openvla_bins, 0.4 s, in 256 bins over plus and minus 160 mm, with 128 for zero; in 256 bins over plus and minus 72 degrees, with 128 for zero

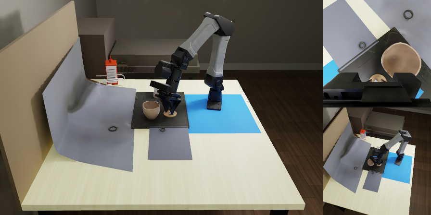R 37 16 1439, -27 95 15, -78 -31 54, 29. Camera 723, 0 -88 -47

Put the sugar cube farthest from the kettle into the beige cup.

128 128 128 128 128 128 100
